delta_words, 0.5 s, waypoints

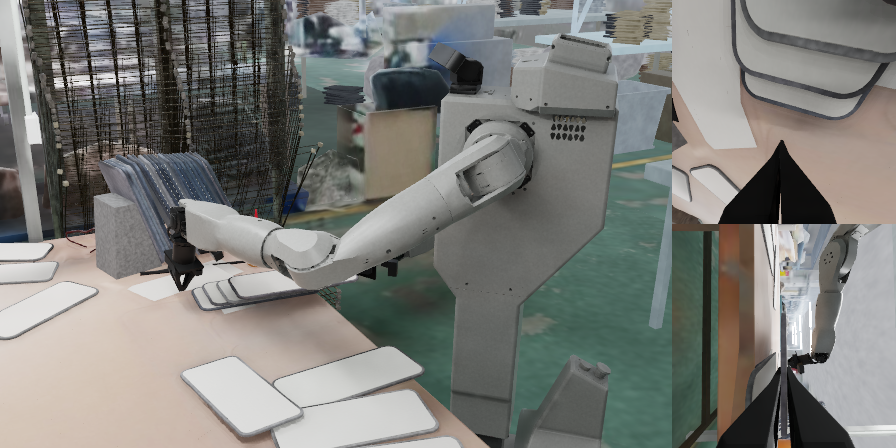R 32 837 1928, -61 -1 -79, 0 -100 1, 6. L -400 843 1829, -14 97 17, 55 22 -81, 0. Base. Head 25 57. Camera 895, 0 34 94, 100 0 0

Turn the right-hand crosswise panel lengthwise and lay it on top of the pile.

R left 7 down 3 away 43 ccw 1 close 6 L right 2 down 9 tipaway 0 B500500500
